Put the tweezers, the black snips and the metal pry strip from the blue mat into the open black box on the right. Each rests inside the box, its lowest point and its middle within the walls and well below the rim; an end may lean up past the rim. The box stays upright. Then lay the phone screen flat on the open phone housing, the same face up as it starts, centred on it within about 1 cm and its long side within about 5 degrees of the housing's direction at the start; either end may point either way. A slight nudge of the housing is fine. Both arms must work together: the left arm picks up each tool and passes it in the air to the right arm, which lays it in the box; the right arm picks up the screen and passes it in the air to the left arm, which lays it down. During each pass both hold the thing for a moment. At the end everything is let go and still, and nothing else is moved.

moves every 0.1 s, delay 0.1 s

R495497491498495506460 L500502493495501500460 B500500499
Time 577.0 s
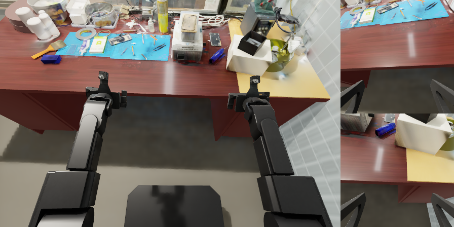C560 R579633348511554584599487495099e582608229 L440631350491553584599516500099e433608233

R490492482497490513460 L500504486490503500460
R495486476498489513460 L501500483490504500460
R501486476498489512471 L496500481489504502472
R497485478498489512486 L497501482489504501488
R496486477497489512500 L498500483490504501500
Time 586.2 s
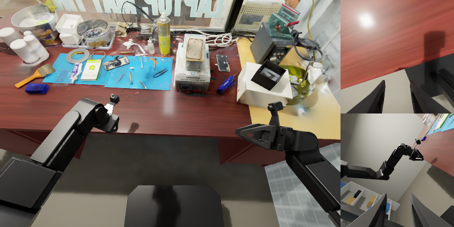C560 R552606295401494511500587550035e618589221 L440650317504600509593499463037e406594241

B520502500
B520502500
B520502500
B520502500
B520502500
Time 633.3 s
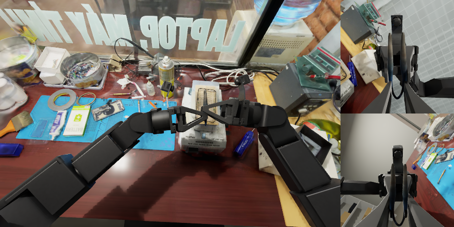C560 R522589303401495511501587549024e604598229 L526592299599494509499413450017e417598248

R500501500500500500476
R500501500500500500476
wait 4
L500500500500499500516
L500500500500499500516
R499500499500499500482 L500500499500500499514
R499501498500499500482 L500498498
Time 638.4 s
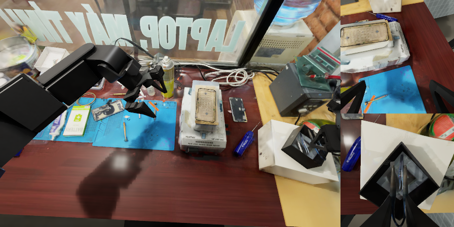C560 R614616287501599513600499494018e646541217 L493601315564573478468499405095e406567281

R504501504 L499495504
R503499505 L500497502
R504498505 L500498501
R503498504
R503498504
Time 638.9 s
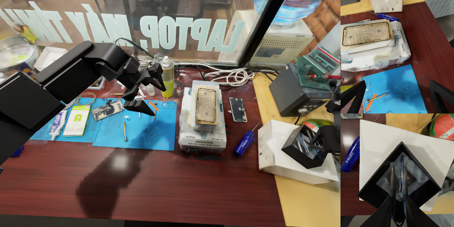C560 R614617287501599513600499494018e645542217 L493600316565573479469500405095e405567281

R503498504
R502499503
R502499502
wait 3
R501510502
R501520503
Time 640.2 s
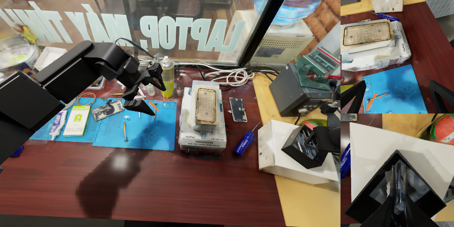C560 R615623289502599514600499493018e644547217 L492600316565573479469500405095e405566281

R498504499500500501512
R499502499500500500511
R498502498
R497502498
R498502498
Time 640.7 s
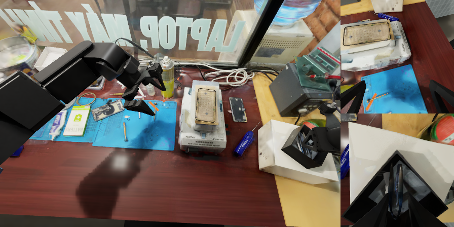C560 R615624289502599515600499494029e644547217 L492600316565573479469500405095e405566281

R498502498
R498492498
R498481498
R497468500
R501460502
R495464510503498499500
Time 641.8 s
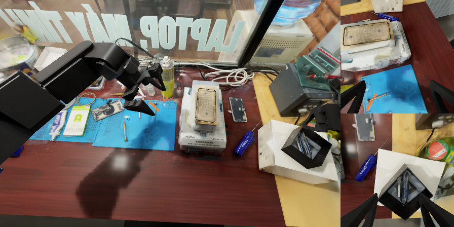C560 R608606299502598520600499494068e644546224 L492600316565573479469500405095e405566281

R480505530504500500513e491518531
R481505531503500500500e491514533
R482504531503499499500
R480506531504500501500
R480507529503500501500
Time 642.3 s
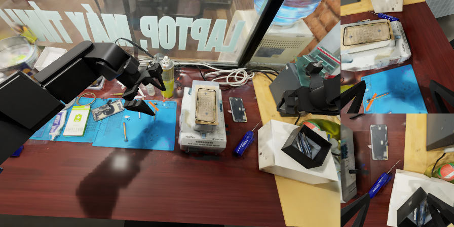C560 R598607315502596528600499496086e639557238 L492600316565573479469500405095e405566281

R482506530503500500500e488509531
R482505531504500500500e488505532
R484506530503500499500
R483512529503500499500
R483517528503500500500
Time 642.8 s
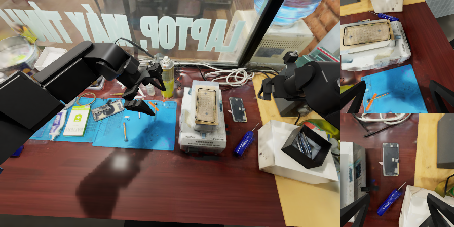C560 R588609329502594534600500496086e632563251 L492600316565573479469500405095e405566281

R488525523503500500500
R492530519503501499500e486513511
R497536510502501499500e489513504
R499538504502500499500
R502540499
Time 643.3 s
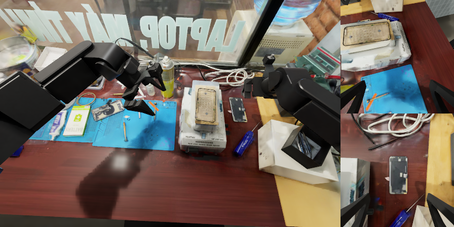C560 R581621340501590543600500498086e624571258 L492600316565573479469500405095e405566281

R503547493498501500500
R504546494
R504543493497501500500
R504530493497501499500
R503527493
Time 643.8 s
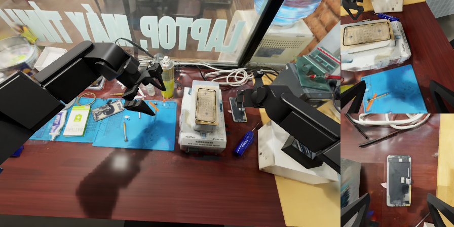C560 R582638341501590544600500498086e620577257 L492600316565573479469500405095e405566281

R502525495
R502527493
R502525492
R503516493
R502514493
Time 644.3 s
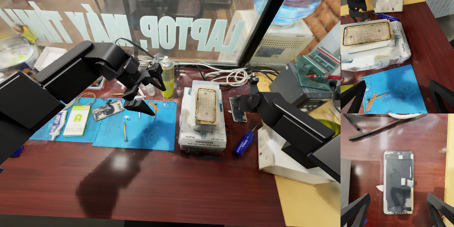C560 R582646341502590544600499498086e617580257 L492600316565573479469500405095e405566281

R501514494
R501516493
R501516493
R501516493e495508494
R501515493e495508495
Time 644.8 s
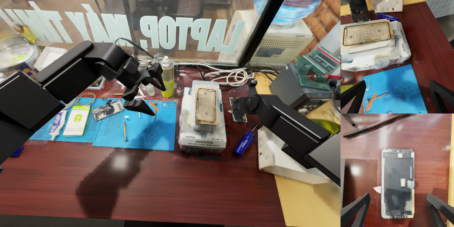C560 R582649341502590544600499498086e616581257 L492600316565573479469500405095e405566281

R501513493
R504507496
R504505497
R503504497
R503503497
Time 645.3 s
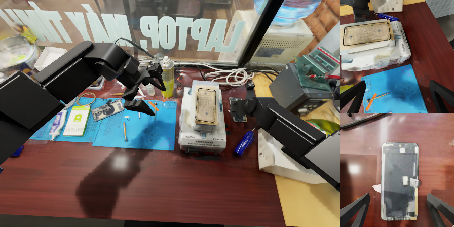C560 R581652340502590543600499498086e614582256 L492600316565573479469500405095e405566281

R502503497
R502503497
R502503497
R502503498
R501502499
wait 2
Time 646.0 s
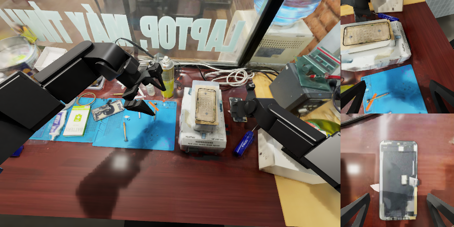C560 R582653339502591542600499498086e614583256 L492600316565573479469500405095e405566281

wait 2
R500506500
R500511500500501500500
R500512499
R499509499
R500506498
R500505497
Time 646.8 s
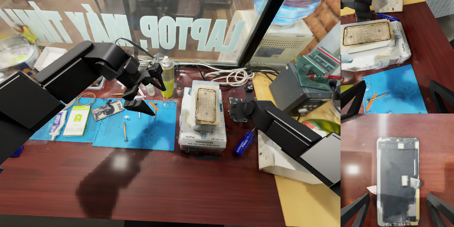C560 R582657339503591542600499497086e613584256 L492600316565573479469500405095e405566281

R498506496
R498505497 Le499495503
R498504498 Le499495503
R498503498 L498501501
R498503498500500501460
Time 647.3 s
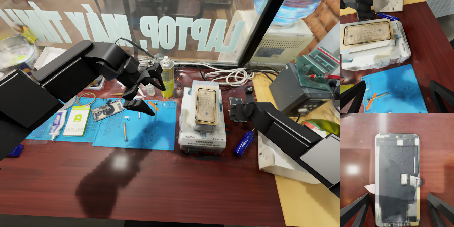C560 R582658338503590543600499497086e613584255 L492601316564574479469500405095e405565282

R498503498500500501460
R500503498499500500460
R501503498499500500460
R501502499499500500460
R502502499499500500460
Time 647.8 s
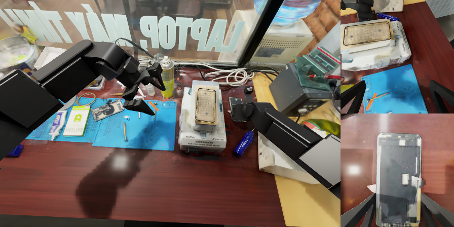C560 R581658339502590543600500497066e613584255 L492600316565573479469500405095e405565282

R501492499
R502481499
R498467502
R498457505503498500490
R496453507504498500490
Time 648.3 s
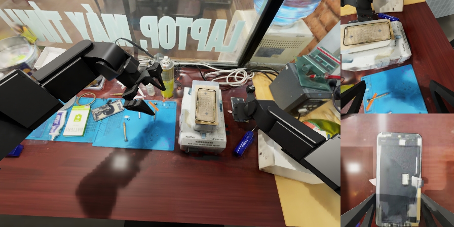C560 R582653336502592539600499495066e615583255 L492600316565573479469500405095e405565282

R495451508505498500490
R495448511506496501490
R497445513506494501490
R499446512506490501490
R498447511507485502490e519480497
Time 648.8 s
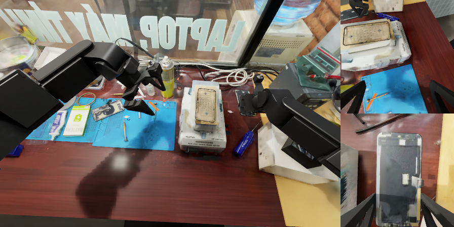C560 R581636335500592539600500500066e621577254 L492601316564574479469500405095e405565282

R499448508506484502490e519479495 Le499495503
R499449507506486502490 Le498494503
R494451504507485501490 L498499501
R490450502507484501490 L498499501
R482457495506484501490
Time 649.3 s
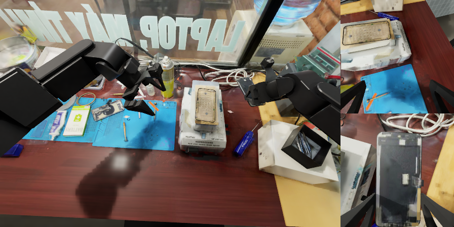C560 R579618335486590541596503526066e629568252 L492601316564574479469500405095e404564283

R477462492506484501490
R470472486506483502490
R469479484506484502490
R468488480505484502490
R466495478504483502490
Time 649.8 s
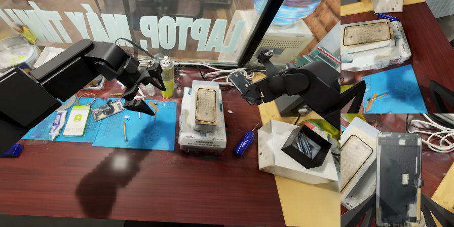C560 R568607330472587541587504550066e633563251 L492600316565573479469500405095e404564282

R467500475503483501490
R467500475503483501490
R466499476503483502490
R465499476503483502490e494510500
R464499476503483502490e492512501 Le499495503
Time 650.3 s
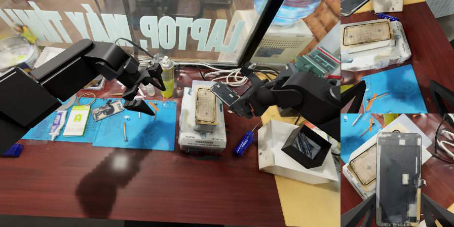C560 R555608319461585535570503572066e632564251 L492601316565573479469500405095e404563283

R461499475503483503490 Le499495503
R464497478504483503490 L506501498
R462497478503483503490 L515503495
R461495482504484503490 L521504491
R460492486504484503490 L524506489
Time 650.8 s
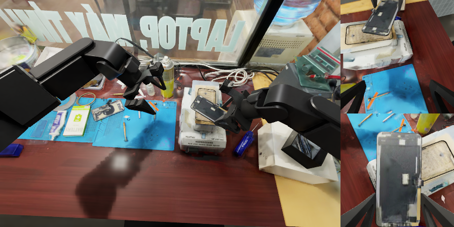C560 R539611308450583525548503588066e628569252 L494600317564574481471501404095e404562283

R473490494504489502490 L517506489498502499500
R477489502504493502490 L514508489
R479490503504494501490 L514507491
R475490504504493501490 L516506490
R481492504503495501490 L514506491
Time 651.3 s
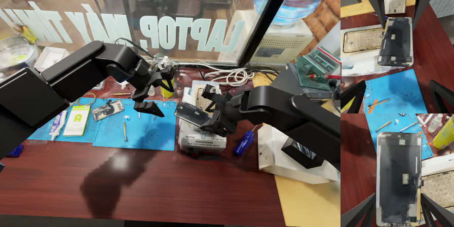C560 R526609305444581519535502594066e622573258 L500601315564574481470501405095e408565285

R487493506502497500490 L511506492
R490493506 L509506493
R489492506 L509506492
R489492505 L508506493
R490493505 L509505492
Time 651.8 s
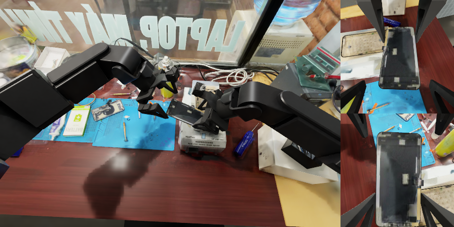C560 R521608306444581517532502595066e618575262 L502602314564574480470501405095e409566285

R489493505 L509505493
R491493505 L509505492
R493493504 L507506493
R496494504 L505506493
R498494503 L505505494
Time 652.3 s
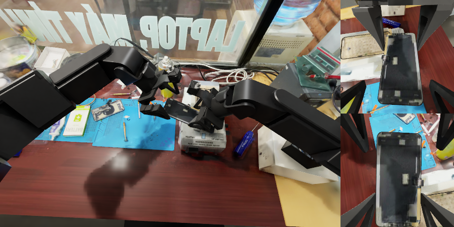C560 R518608307444581517531502595066e615577264 L504602314564574480470501405095e410566285

R498494503 L505505494
R498494503 L505504494
R497494503 L504504496
R498495502 L502502498
R498497500
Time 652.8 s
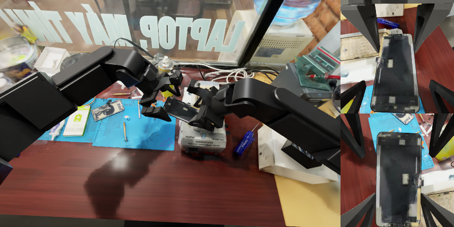C560 R518607308444581518531501595066e615576265 L505603312564574479469500405095e411567285

R499498499
R499499499
R499498499
hold
hold
hold
